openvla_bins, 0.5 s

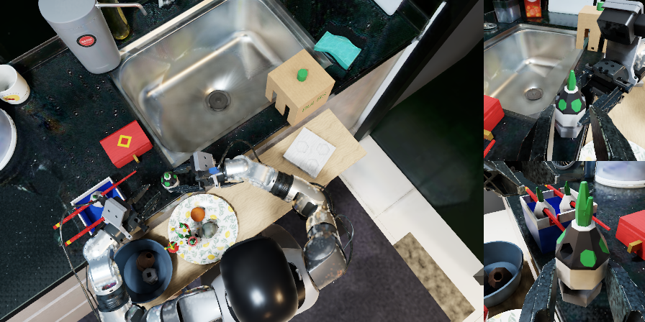R -173 50 1014, -99 17 3, -15 -94 31, 38. L -210 72 946, 58 -71 39, 81 55 -20, 29. Camera 1070, 0 -30 -95

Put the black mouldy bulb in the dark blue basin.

128 128 128 128 128 128 0 137 117 133 130 129 128 92
